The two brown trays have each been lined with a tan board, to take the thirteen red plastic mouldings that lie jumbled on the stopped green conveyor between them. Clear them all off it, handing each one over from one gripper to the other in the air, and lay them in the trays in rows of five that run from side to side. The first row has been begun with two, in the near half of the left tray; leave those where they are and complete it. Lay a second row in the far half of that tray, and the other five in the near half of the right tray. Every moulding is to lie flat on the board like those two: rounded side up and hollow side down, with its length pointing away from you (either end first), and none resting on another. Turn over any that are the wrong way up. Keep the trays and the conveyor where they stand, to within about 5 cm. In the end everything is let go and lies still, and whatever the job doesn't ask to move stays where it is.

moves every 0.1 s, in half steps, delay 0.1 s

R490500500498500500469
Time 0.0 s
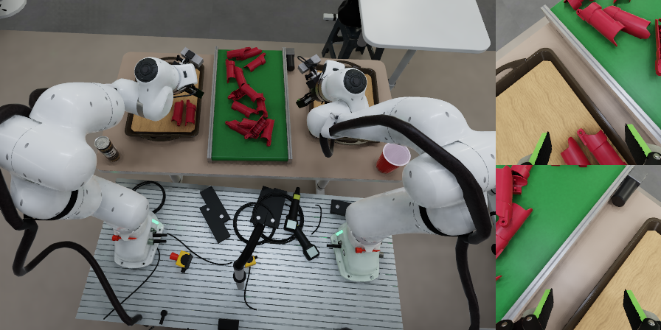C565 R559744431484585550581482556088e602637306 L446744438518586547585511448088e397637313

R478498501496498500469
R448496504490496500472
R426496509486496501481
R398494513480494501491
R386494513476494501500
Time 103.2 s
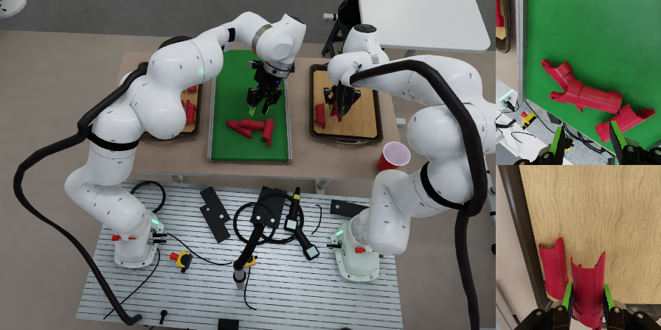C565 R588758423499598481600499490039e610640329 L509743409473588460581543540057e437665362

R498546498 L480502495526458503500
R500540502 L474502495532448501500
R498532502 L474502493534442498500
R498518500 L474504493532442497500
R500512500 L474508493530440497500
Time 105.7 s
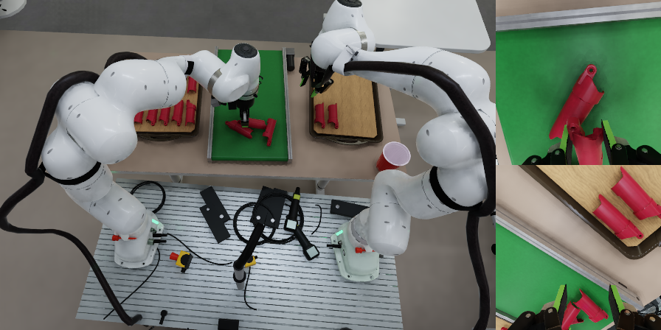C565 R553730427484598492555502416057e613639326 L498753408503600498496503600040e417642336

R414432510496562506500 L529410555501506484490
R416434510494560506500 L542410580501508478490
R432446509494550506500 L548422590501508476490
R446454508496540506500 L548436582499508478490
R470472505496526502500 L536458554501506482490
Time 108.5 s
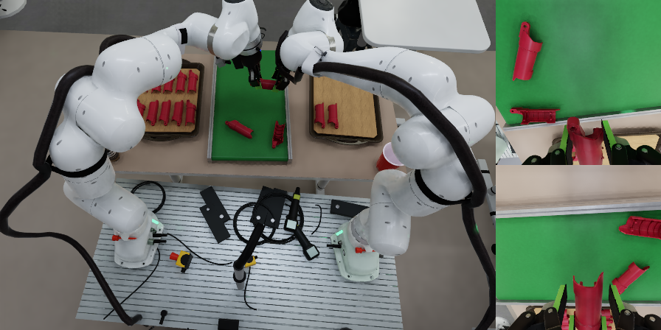C565 R525728431472596501496500400055e601639328 L511727431526597499504500600040e418644343

R498500500500498502460
R498500500500498502460
R498500500500500502463
R498500500502500500463
R498500500502500500463 L500498500500502500518
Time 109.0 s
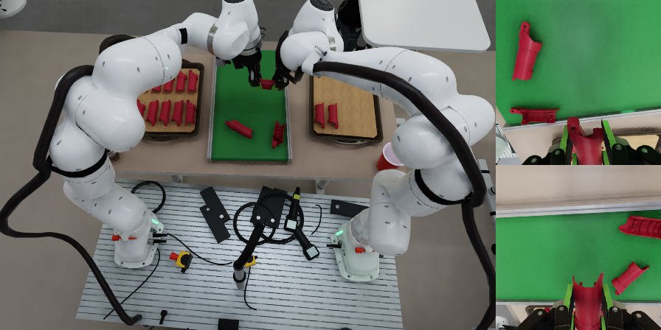C565 R524728431471596501496500400037e601639328 L511727431526597499504500600040e418644343

L502498500500500500518
R514500499 L500492500500500500518
R530500499 L496484500500500500511
R546504498500492500490 L490472500
R550510496502484498490 L486462501
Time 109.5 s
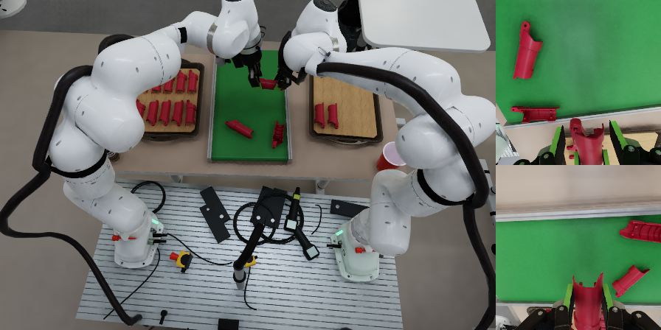C565 R528729431471596501498501400037e603639328 L511725431526597499504500600057e417644342

R572524497504468492490 L484474497500504502500
R588532496506454490490 L482490491500508504500
R610538497506442490490e548504506 L475518481502514508500
R618542497506434492490e554506506 L469530475506518510500
R620546495504430492490 L460548464507524512500
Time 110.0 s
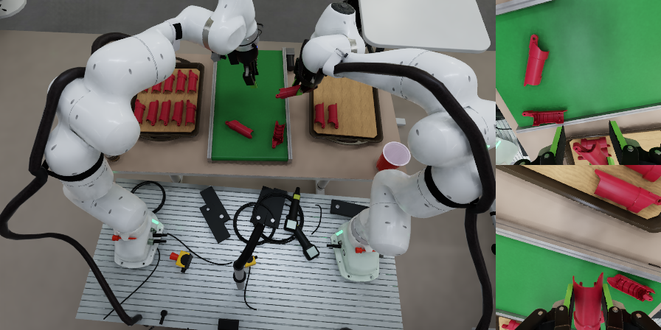C565 R549736430479598496537504407037e610639327 L506722428522597498512499599057e416643339

R620544499504430492490 L458558458507528514500
R616544499502432492490 L452570454507530516500
R616544497500432494490 L454572452507532516500
R616544497498432496490 L456570454505532514500
R612542499498432496490e537512516 L460564462505528514500
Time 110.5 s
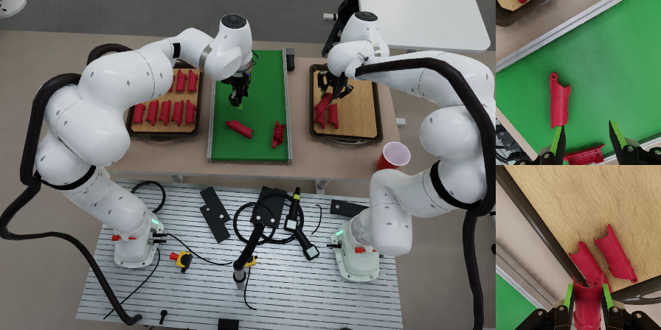C565 R581748429491599487586501449037e618641329 L495738416509600498539498592057e413640333

R594536500496444498490e535512516 L469550471503522512500
R578530500496454500490 L475540475502518510500
R554518502496470500490 L485524487502512504500
R532508503498482498490 L490516492502506502500
R510500502498492498490 L496506496
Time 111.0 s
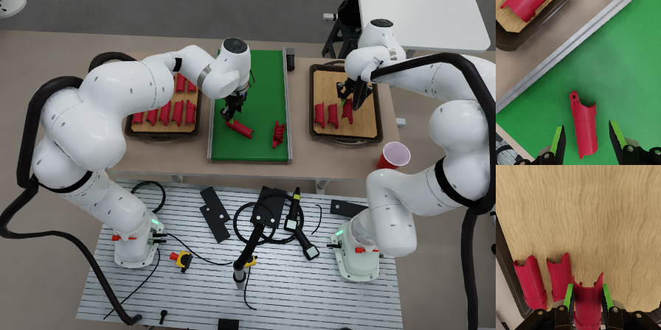C565 R601757429498598482599500489037e625643332 L488749409501600499554500584057e412640330

R506498502
hold
hold
hold
hold
hold
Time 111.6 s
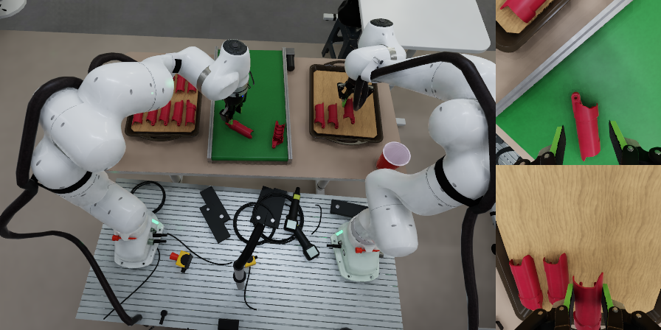C565 R602757429499598482600499491037e625643333 L488750409500600499554501584057e412639330

hold
hold
R500512500 L500516500
R500524498 L500530500
R500540500502500498490 L500550500
R500544502 L500556502
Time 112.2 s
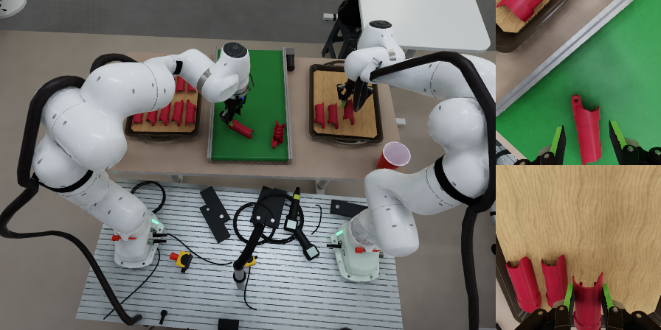C565 R602760429499598481600499491037e625644334 L488754409500600499554501584057e412640331

R500540502 L500548502
R500530502 L502538502
R500520502 L502522500
R500514502 L500514500
R500506502 L500506500500500500460
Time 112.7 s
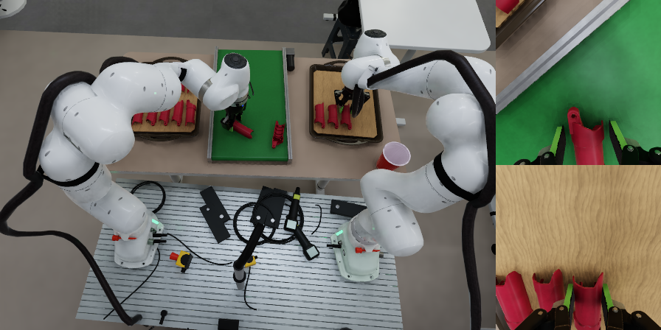C565 R602767429500598482600498491037e626645337 L488763409500600499554501584057e415641335

L500502500500500500460
R502502502500500500514 L500502500500500500460
R502500502500500500507 L500502500500500500460
R502500502500500500507 L500502500500500500460
L500502500500500500460
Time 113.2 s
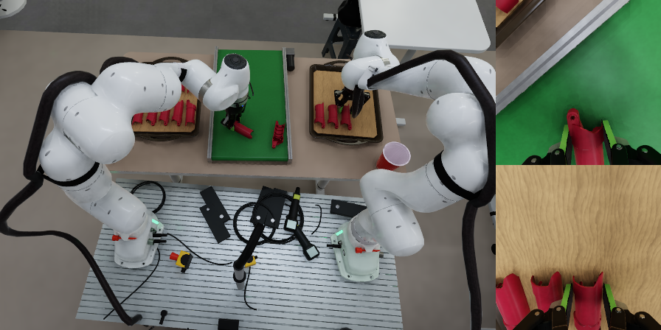C565 R602768429500598482600498491044e626645338 L488763409500600499554501584040e415641335

R500488498 L500496500500500500460
R500474498 L500490500
R496452498500504500514 L500472500
R494442498500506500514 L498456500
R468436497502520500511e459478468 L504448502500496500490
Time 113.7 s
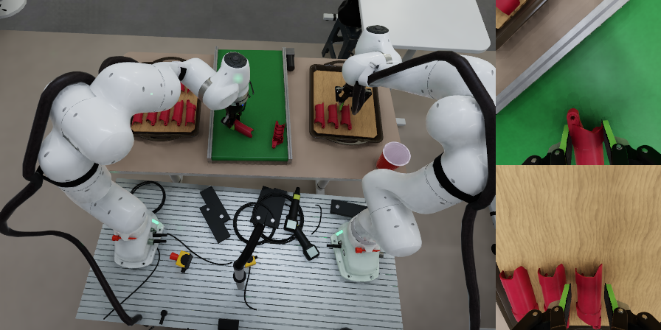C565 R601762429500598483599498489050e624644335 L488760409500600500554500584040e415641334

R446436496502532500500e471482469 L508452508498494498490
R418432496502546500500 L521452519498486498490
R402426496502556502500 L527446529498480496490
R394424499502562504500 L540442540498474496490
R392430497502564502500 L544442544498468496490
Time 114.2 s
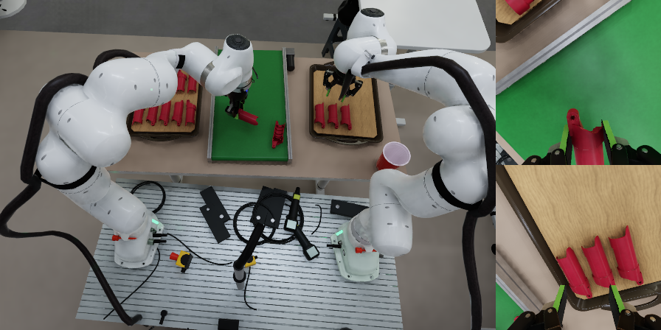C565 R582744430492599487587501451057e619641329 L493747414503600500543499590040e414641334

R390434499500564502500 L548446550496466496490
R390434499498564504500 L548446550496468496490
R392434499496564506500 L542454544496472496490
R390436499496564506500 L540460538498474496490
R392438501494562508500 L531468527498480496490
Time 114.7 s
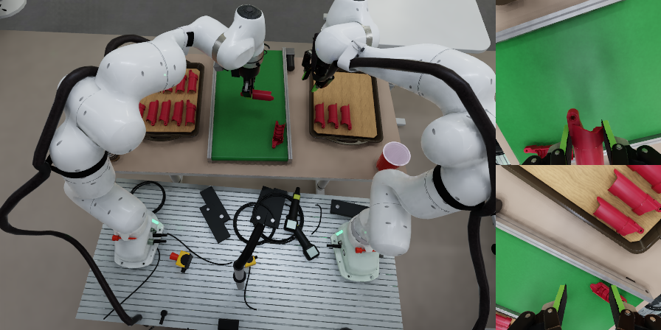C565 R556728430483598494550503413057e616640326 L503735426506600500518499598040e419644342

R398440503494560508500 L525474523498484496490
R418452504494550506500 L515482513496490498490
R430462499494538504500e478500507 L510488508498494500490
R458478502494524504500e488500509 L506494500
R474484499496516502500 L502496500
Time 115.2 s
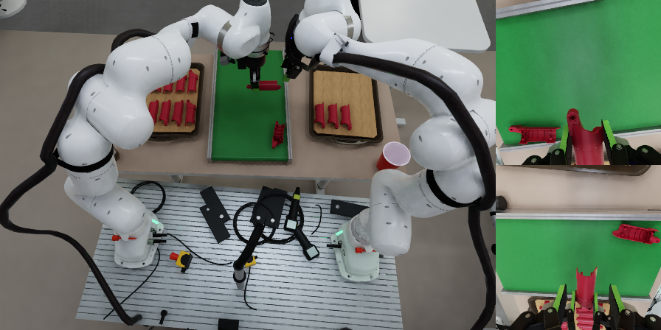C565 R531713430474597500500500400057e609639327 L509730432508600500505500600040e422647346

R492496500498508500500
R496502498
hold
hold
hold
